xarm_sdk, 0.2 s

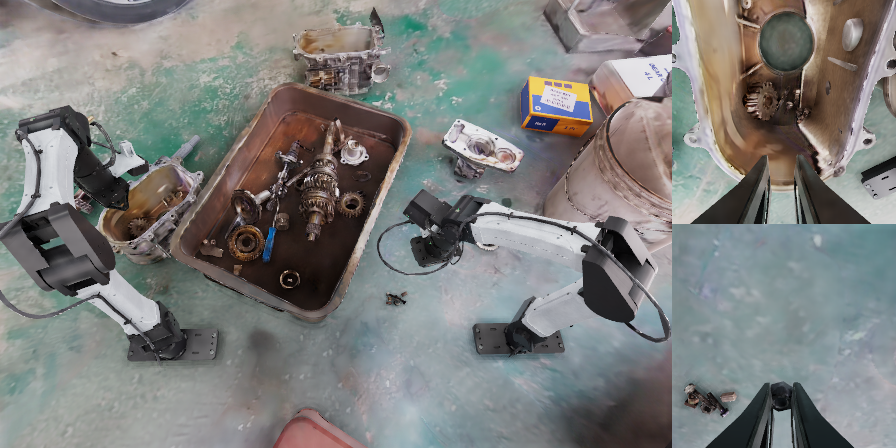R 183 -196 70, 8 8 -99, 26 -96 -6, 15. L 288 513 179, -1 0 -100, -58 -81 1, 18. Camera -170 23 928, 47 0 -88, -2 -100 0
right.set_servo_cartesian([182.6, -196.4, 70.2, -176.6, -5.7, 15.0])
right.set_gripper_position(128)
left.set_servo_cartesian([287.8, 512.8, 179.3, 179.7, 0.4, -35.8])
left.set_gripper_position(160)

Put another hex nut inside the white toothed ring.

right.set_servo_cartesian([216.4, -266.6, 72.3, -178.8, -5.6, 19.2])
right.set_gripper_position(0)
left.set_servo_cartesian([288.0, 512.8, 179.5, 179.7, 0.3, -35.8])
left.set_gripper_position(149)
